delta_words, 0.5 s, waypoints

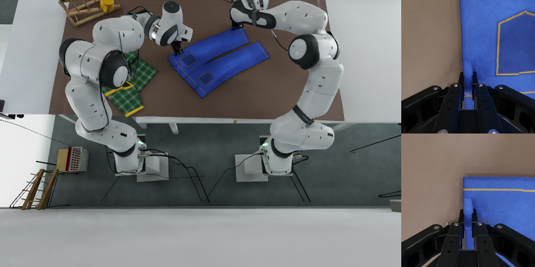R 201 1118 930, -4 100 6, 41 7 -91, 12. L -133 1114 759, -5 100 5, 52 7 -85, 12. Camera 1139, 0 97 25, 100 0 0

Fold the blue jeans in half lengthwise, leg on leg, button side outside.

R right 32 up 96 near 44 tipaway 15 tipleft 9 close 12 L right 34 up 111 near 46 tipaway 14 ccw 1 tipleft 11 close 12
